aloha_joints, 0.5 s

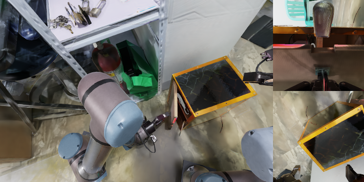R joints -72 -53 -112 -78 82 16, 370 -369 617, 46 0 -89, -1 100 -1, 88. L joints -125 -128 -148 -84 -83 91, 304 -100 214, 76 -66 0, 0 0 -100, 5. Camera 66 -81 1061, 37 22 -90, 26 -96 -13
[-2.175, -2.242, -2.582, -1.464, -1.456, 1.582, 0.06, -1.251, -0.933, -1.957, -1.368, 1.428, 0.287, 1.00]

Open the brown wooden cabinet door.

[-2.145, -2.243, -2.605, -1.440, -1.420, 1.582, 0.00, -1.251, -0.933, -1.957, -1.368, 1.428, 0.287, 1.00]
